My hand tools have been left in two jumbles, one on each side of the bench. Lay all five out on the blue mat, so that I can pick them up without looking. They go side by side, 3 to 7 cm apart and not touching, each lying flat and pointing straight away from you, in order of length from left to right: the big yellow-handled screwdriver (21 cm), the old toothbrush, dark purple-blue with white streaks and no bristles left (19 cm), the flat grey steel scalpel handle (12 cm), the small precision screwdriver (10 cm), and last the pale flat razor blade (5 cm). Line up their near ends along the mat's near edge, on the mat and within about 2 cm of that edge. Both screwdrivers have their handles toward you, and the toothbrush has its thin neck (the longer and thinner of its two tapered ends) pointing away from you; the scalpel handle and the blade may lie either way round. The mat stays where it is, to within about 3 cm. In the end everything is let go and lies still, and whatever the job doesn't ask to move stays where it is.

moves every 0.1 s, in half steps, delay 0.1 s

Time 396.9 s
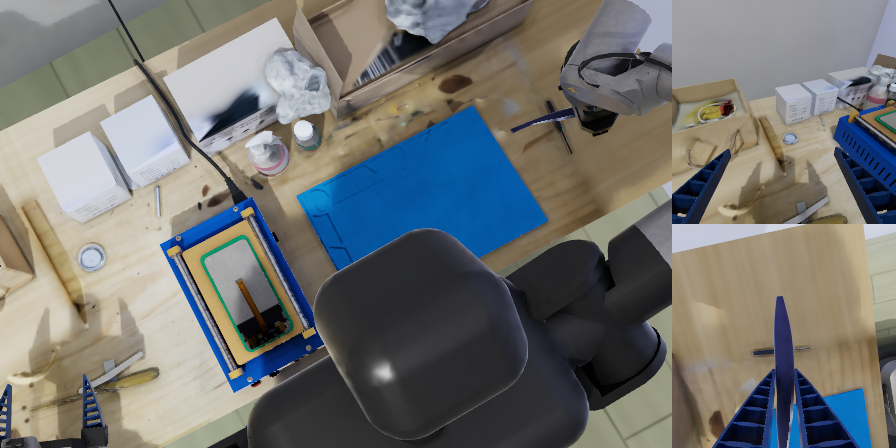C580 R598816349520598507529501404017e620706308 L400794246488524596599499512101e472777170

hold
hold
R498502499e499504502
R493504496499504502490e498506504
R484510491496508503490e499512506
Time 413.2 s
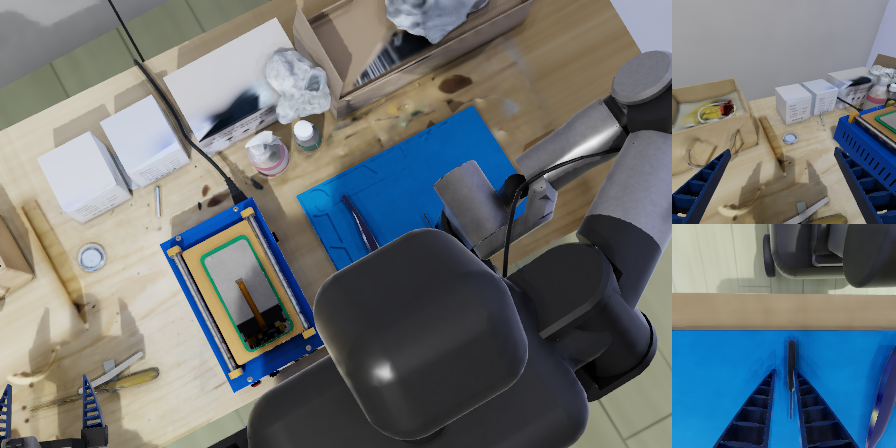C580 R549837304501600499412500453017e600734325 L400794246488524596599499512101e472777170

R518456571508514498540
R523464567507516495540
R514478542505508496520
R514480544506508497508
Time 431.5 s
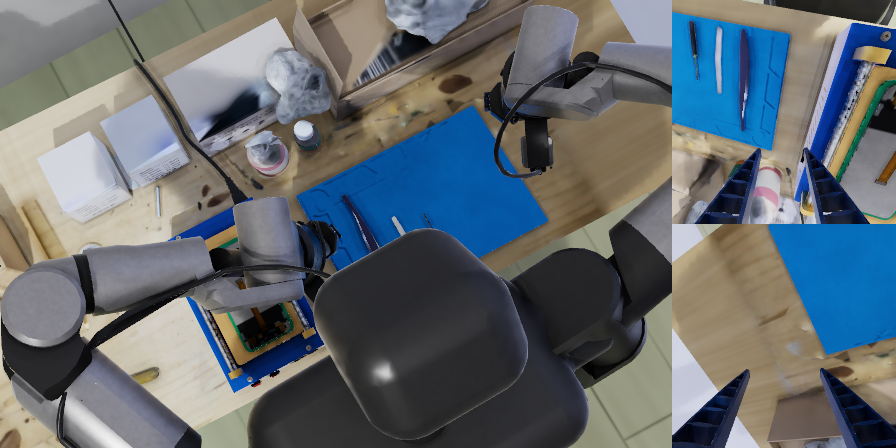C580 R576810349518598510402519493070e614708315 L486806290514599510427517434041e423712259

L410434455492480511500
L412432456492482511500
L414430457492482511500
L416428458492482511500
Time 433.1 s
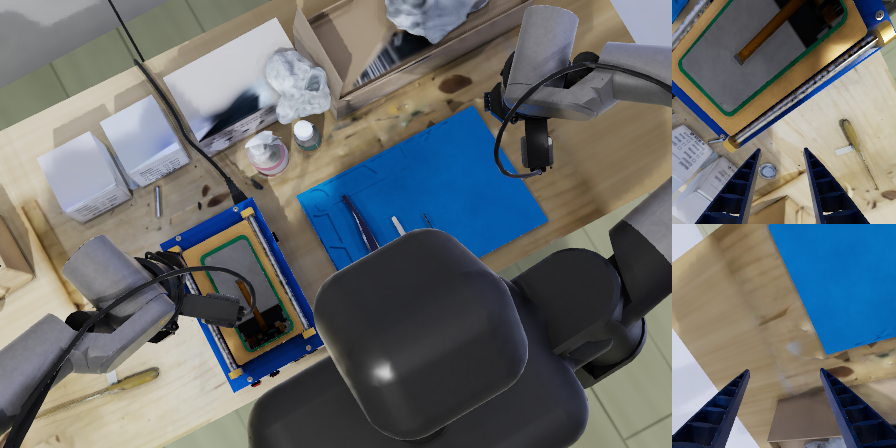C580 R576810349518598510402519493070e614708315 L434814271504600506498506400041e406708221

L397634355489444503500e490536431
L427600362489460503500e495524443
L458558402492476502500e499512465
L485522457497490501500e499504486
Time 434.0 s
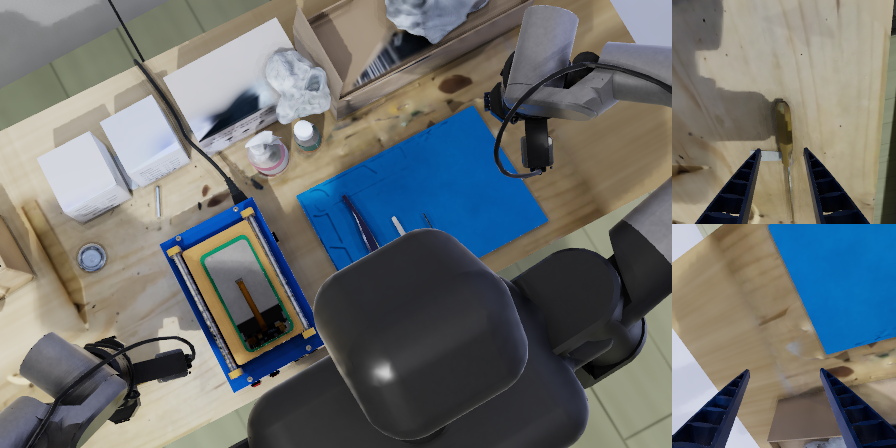C580 R576810349518598510402519493070e614708315 L418836245500600501529501404040e404715210

L505524498500488500490
L510530499500488500494
L507518499
L504518502e499530490
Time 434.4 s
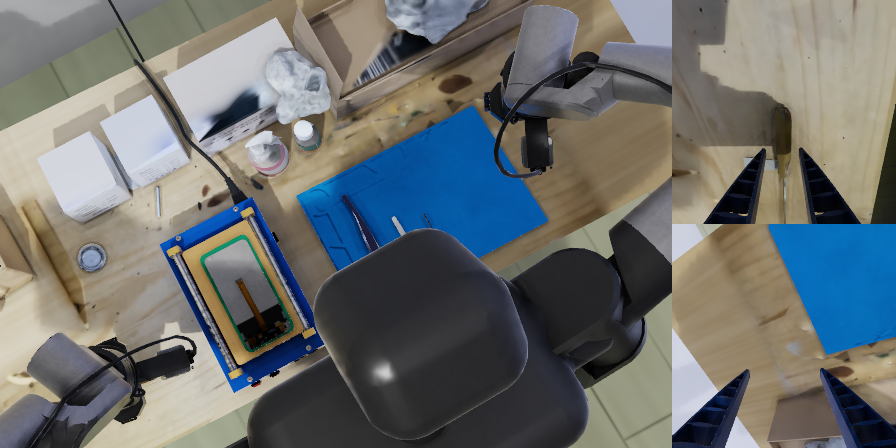C580 R576810349518598510402519493070e614708315 L419840245500600500536500407032e403717211

L503524504e500536488
L503518499498500499468
L503506499498502499468
L499500502500500500482
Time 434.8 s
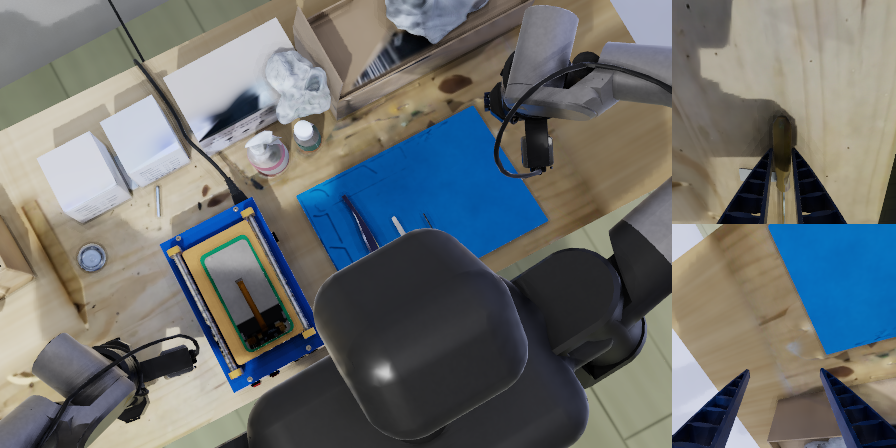C580 R576810349518598510402519493070e614708315 L419843245500600500535500406016e403721210

L499500502500500500485
L499500502500500500485
L499500502500500500485
L510456508
L518410512
L532392529
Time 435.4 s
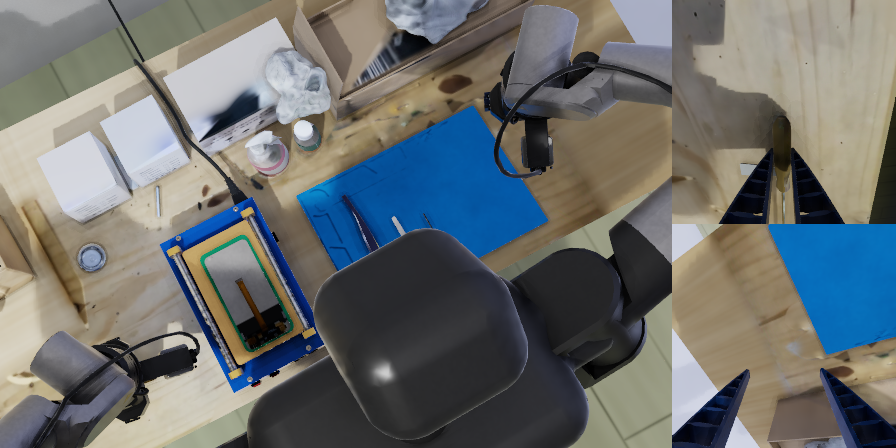C580 R576810349518598510402519493070e614708315 L421835246501600499536499407016e403717209

L542398536
L555406546502514501490e503476504
L558410548502524501490e501482519
L568416551503528499490
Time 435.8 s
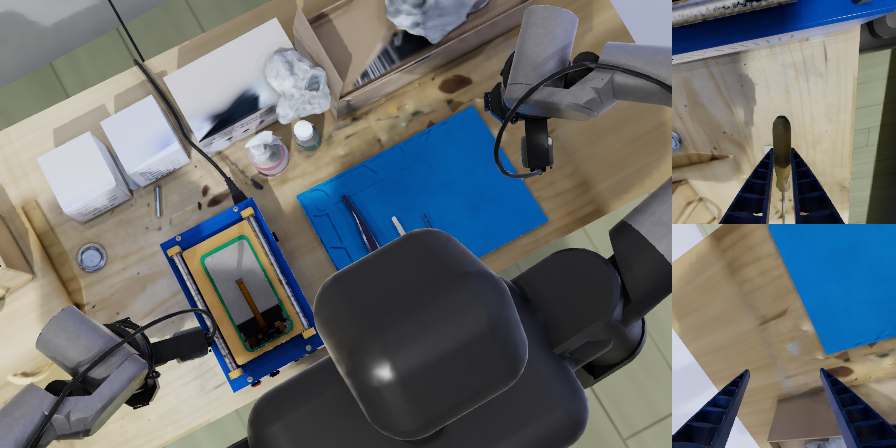C580 R576810349518598510402519493070e614708315 L431815253500600499529499404016e404710209

L569420554503528499490
L570424555502528501490
L572426556502530501490
L577428556502530501490
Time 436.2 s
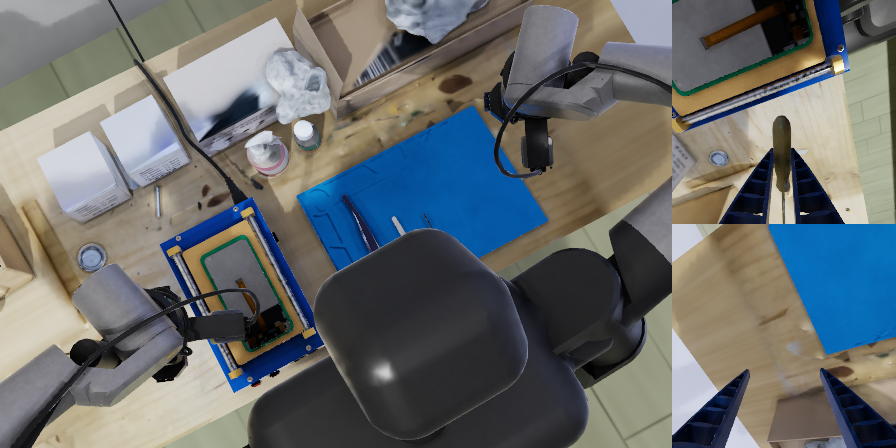C580 R576810349518598510402519493070e614708315 L445800263500600499509499400016e406706221

L576430557502528501490
L577432560503528499490
L577436560503528499490e548450583
L579438559502528501490e559442580
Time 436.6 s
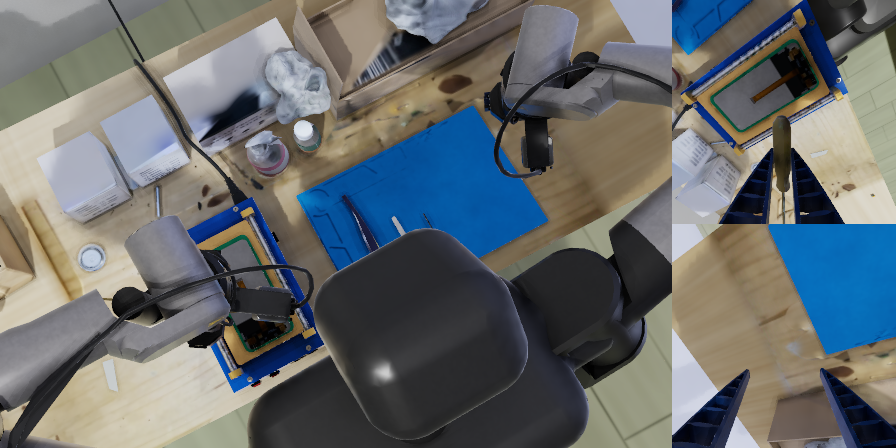C580 R576810349518598510402519493070e614708315 L461786274501600499489499401016e412701238

L577438558504528502490
L545462534502516501490
L514486512
hold
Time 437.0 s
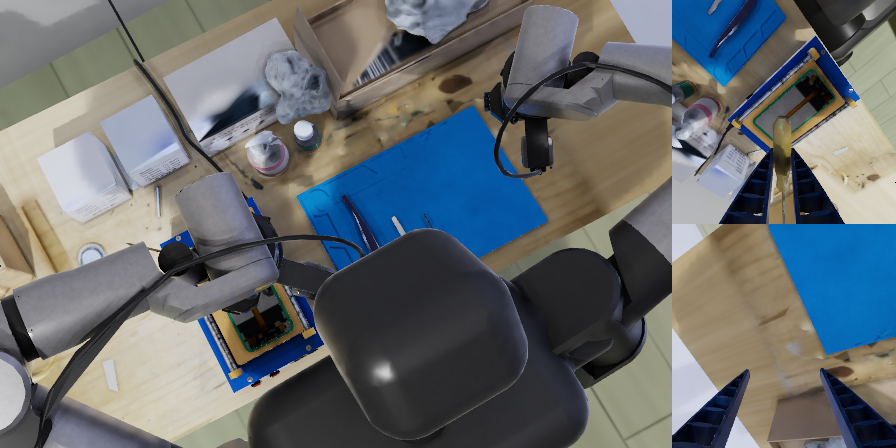C580 R576810349518598510402519493070e614708315 L471778282500600500478501402015e420695248

hold
hold
L507504504499508502490e507504513
L527516517499526502490e521514537
L553528532499546502490e540528565
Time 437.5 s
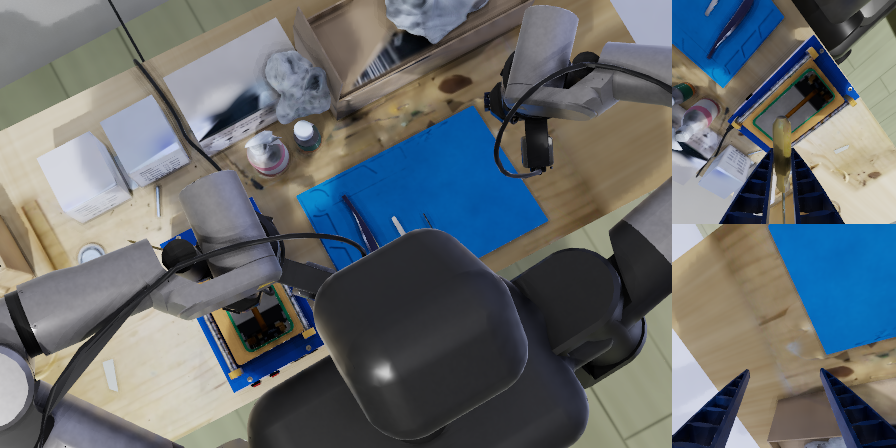C580 R576810349518598510402519493070e614708315 L473780283499600500469500405015e423697253

L579540539499562502490e559542585
L602548535500572500490e574552590
L615552527498574499490e584558585
L613548514499566497490e582558570
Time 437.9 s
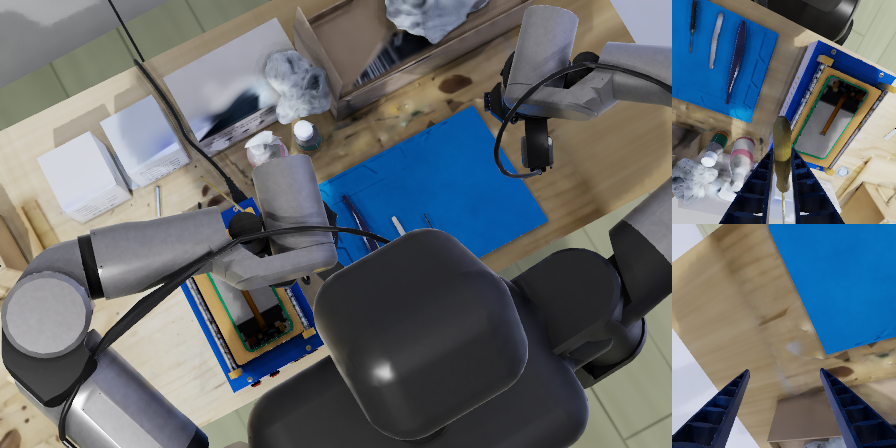C580 R576810349518598510402519493070e614708315 L492789291498600500427499432015e435705267

L597538505499552497490e569550549
L562522500499532497490e544532528
L526508498499512497490e518512510
L506502501
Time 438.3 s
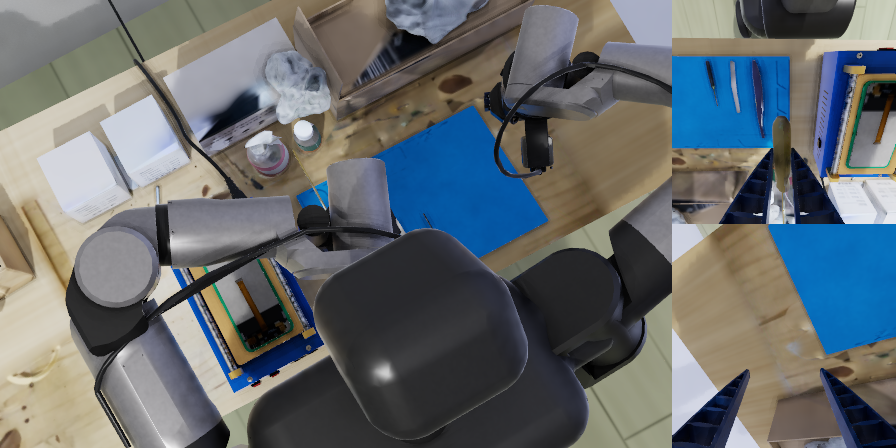C580 R576810349518598510402519493070e614708315 L506794291500600500412500452015e445712275

hold
hold
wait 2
L501518503e501510503
L502562501499496502490e507540508
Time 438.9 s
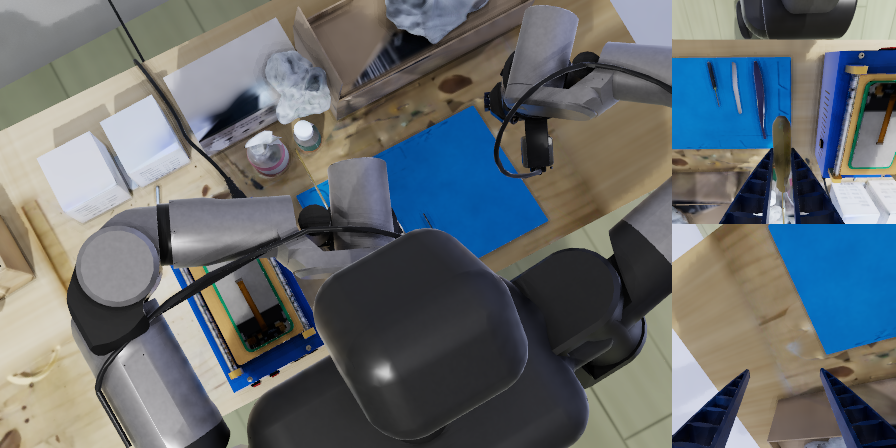C580 R576810349518598510402519493070e614708315 L506795292501600500412501452015e446715276

L503616490e514576512
L508648473e520598509
L514652458e523602504
L519628453498502499490e524588497
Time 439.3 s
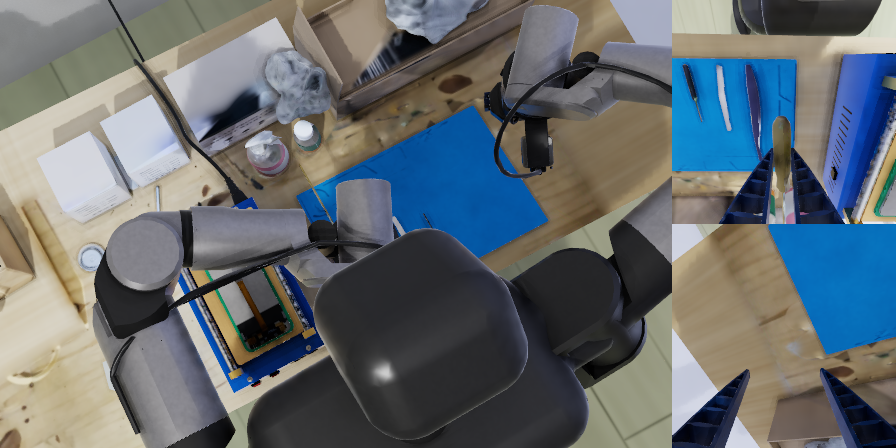C580 R576810349518598510402519493070e614708315 L508821289500600501413500451015e449728277

L517582461e516558495
L506532481e506526497
L500506496
hold
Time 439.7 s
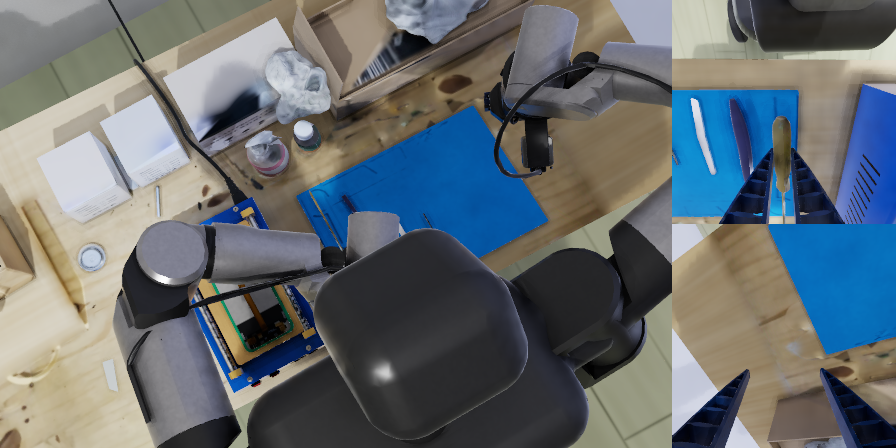C580 R576810349518598510402519493070e614708315 L510832284500600500412500452015e452738277

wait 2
L497512501
L497524501
L499532497
L500532496e511506501
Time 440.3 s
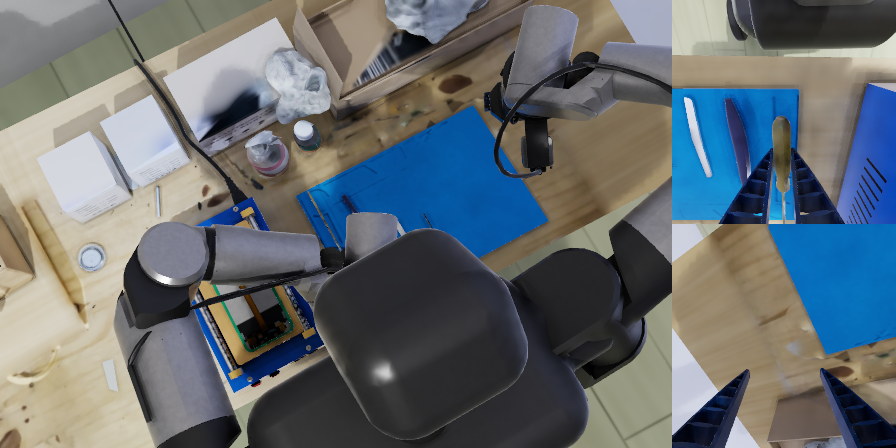C580 R576810349518598510402519493070e614708315 L510835284500600500413500451016e452739277

L500530496e509506500
L498522499
L501522498
L501524498
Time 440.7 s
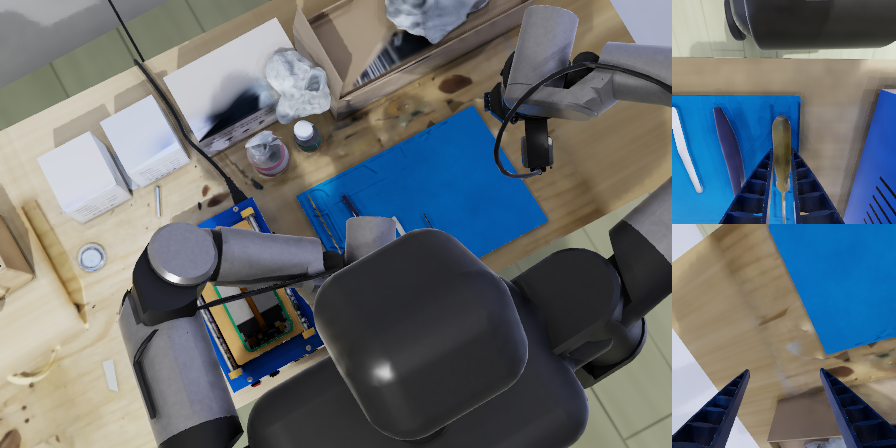C580 R576810349518598510402519493070e614708315 L510840284500600500413500451016e453741277

L499516497500502500514
L501506498500502500510
L501502498500502500508
hold
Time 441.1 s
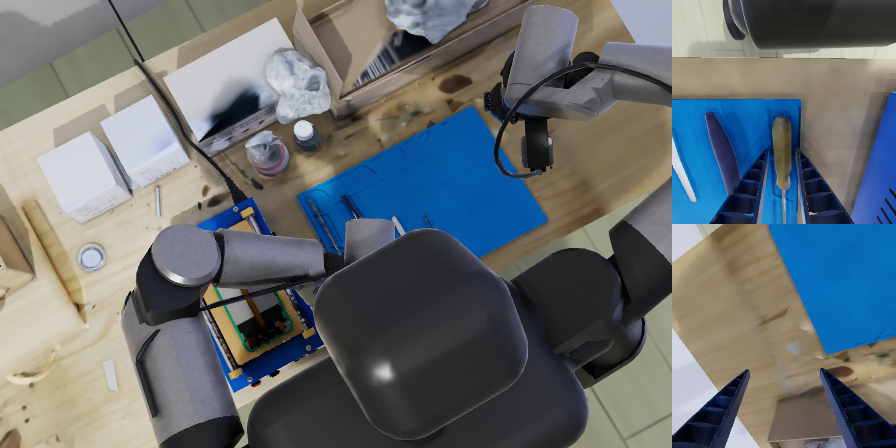C580 R576810349518598510402519493070e614708315 L510842284500600500412500452025e453741276

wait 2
L487458507
L472414514
L452396517502498501516
L442400509502498501516
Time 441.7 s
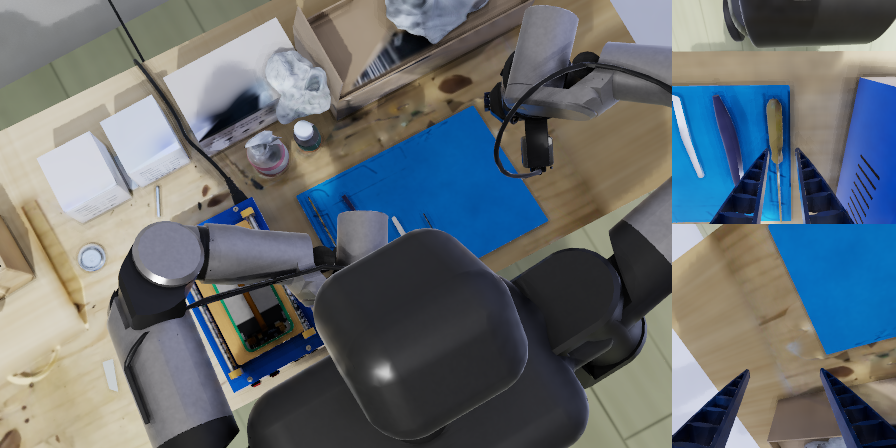C580 R576810349518598510402519493070e614708315 L503827285500600500412500452036e445731275

L433406502500500500510
L430408498e432408465
L428410495e435404456
L426412494
